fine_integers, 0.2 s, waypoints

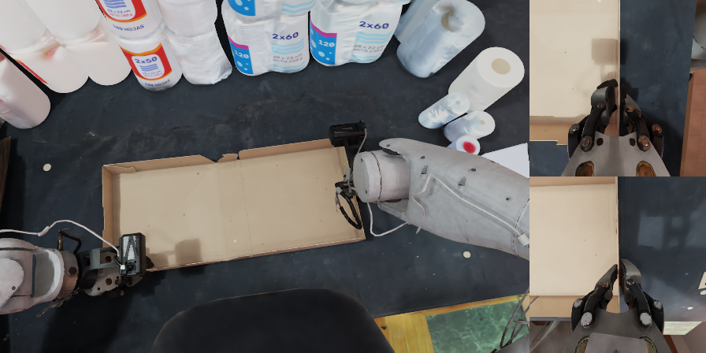R 377 -235 36, 21 0 -98, -1 -100 0, 2. L 268 212 49, 0 -61 -79, -100 0 0, 2. Camera 188 -18 801, 30 -5 -95, -15 -99 0
37744,-23478,3566,31214,-76,3296,210,26781,21201,4891,18489,-18433,6241,208

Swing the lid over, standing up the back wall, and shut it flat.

37744,-23478,3566,31205,-104,3307,0,26700,19736,8219,19737,-19877,4370,0
